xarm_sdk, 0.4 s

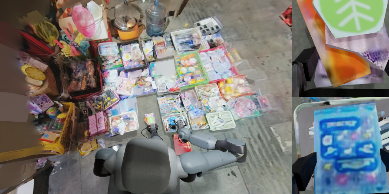R 331 -265 130, 43 9 -90, 22 -98 0, 86. L 329 -43 40, 63 13 -77, 25 -97 5, 75. Camera 71 3 1504, 36 2 -93, 5 -100 0
right.set_servo_cartesian([331.3, -264.8, 130.5, 179.8, -26.0, 12.5])
right.set_gripper_position(722)
left.set_servo_cartesian([329.1, -43.4, 40.1, 176.6, -39.8, 16.9])
left.set_gripper_position(631)

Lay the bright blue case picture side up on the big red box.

right.set_servo_cartesian([306.3, -277.4, 129.2, 180.3, -26.1, 11.0])
right.set_gripper_position(376)
left.set_servo_cartesian([351.3, -39.4, 38.9, 176.6, -39.6, 18.5])
left.set_gripper_position(293)
